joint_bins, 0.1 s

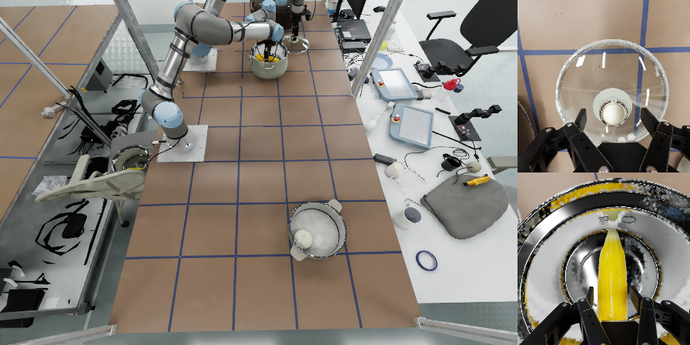R joints 133 -42 61 -110 -92 56, 488 261 83, 0 1 -100, -23 -97 -1, 62. L joints -66 -127 -83 -58 90 24, 691 539 61, 0 0 -100, 1 -100 0, 86. Camera 419 -1111 1005, 0 48 -88, 100 -1 -1

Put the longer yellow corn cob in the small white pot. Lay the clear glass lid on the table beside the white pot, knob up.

128 126 126 131 128 128 254 128 130 130 124 128 128 254
